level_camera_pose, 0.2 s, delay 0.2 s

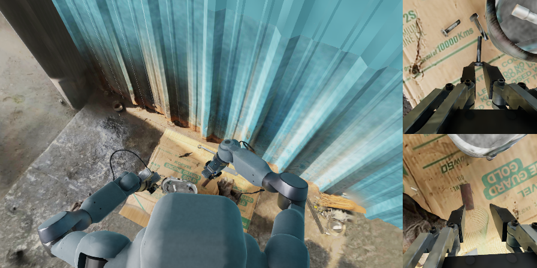R 50 1398 474, -29 95 -8, -68 -15 71, 36. L -217 1447 434, 30 93 23, 62 -1 -78, 12. Camera 1479, 1 89 46, 100 -1 0
R512849368471595492432485571036 L446862359530593523562499422012

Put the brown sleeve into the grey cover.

R514853366476596487425490565036 L446862359530593523561500421000
